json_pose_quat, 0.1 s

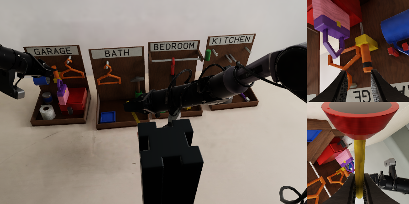R 338 23 157, 24 89 -38, -73 43 53, 8. L 499 288 187, 65 -34 -68, 53 84 9, 28. Camera -132 -8 579, 76 -5 -65, -7 -100 0
{"right": {"position": [0.338, 0.023, 0.157], "rotation": [0.320, -0.281, 0.781, 0.456], "gripper": 0.008}, "left": {"position": [0.499, 0.288, 0.187], "rotation": [0.395, 0.271, 0.875, -0.074], "gripper": 0.028}}

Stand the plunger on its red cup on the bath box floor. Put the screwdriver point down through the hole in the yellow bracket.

{"right": {"rotation": [0.320, -0.282, 0.781, 0.456], "gripper": 0.000}, "left": {"position": [0.481, 0.262, 0.185], "rotation": [0.382, 0.383, 0.840, 0.038]}}
